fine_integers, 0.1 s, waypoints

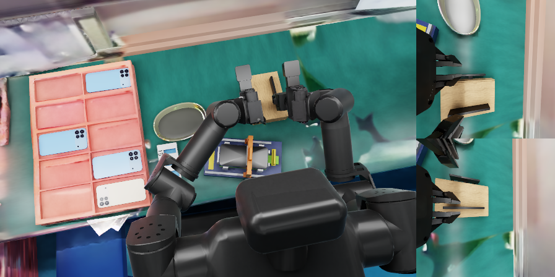R 459 -192 103, 47 2 -88, 3 -100 -1, 21. L 449 -58 89, 35 -3 -94, 3 -100 4, 21. Camera 65 122 1175, 25 -4 -97, -14 -99 0
45887,-19212,10251,-30322,-482,-7632,2089,44907,-5770,8911,30577,596,5538,2070

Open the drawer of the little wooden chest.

45925,-19198,10069,-30315,-560,-7784,1987,45669,-7334,7423,31020,555,5600,1975
